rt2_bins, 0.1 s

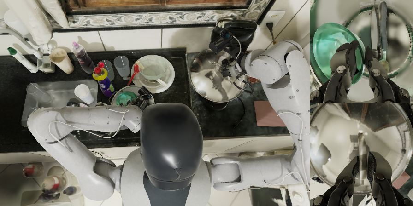R 370 -237 457, 45 22 -87, 57 -82 9, 13. L 366 125 104, 56 1 -83, -57 -72 -39, 9. Camera 1 28 1105, 35 -1 -94, -4 -100 -1

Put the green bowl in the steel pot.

0 128 128 128 128 128 128 255 128 128 120 128 128 128 255
